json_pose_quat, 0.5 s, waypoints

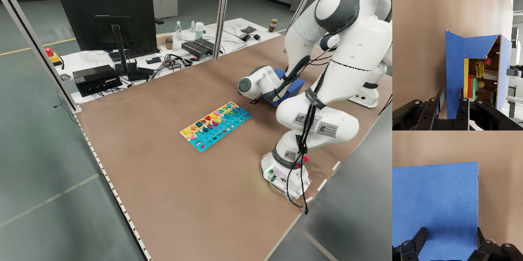R 367 -86 117, -1 23 -97, 4 -97 -23, 80. L 351 194 77, 5 -82 -57, 3 -56 82, 28. Camera -58 1153 752, 48 -46 -75, -63 -77 8
{"right": {"position": [0.367, -0.086, 0.117], "rotation": [0.114, -0.993, -0.019, 0.003], "gripper": 0.080}, "left": {"position": [0.351, 0.194, 0.077], "rotation": [0.466, 0.884, 0.025, 0.013], "gripper": 0.028}}

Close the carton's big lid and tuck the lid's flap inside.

{"right": {"position": [0.365, -0.086, 0.112], "rotation": [0.113, -0.993, -0.020, 0.005]}, "left": {"position": [0.351, 0.166, 0.096], "rotation": [0.513, 0.858, 0.021, 0.012], "gripper": 0.027}}
